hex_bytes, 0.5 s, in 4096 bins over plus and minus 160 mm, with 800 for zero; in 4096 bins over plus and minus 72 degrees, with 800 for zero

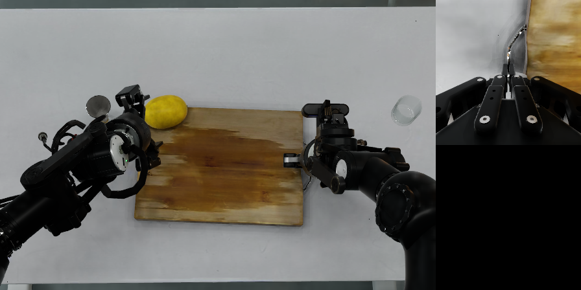R 188 1191 356, 0 97 23, -100 0 2, 5. L -125 1095 411, 22 82 53, -24 -48 84, 87. Camera 1209, 0 95 31, 100 0 0

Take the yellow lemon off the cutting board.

7FC8017FD800800800FFF7DF811B327947B2899000
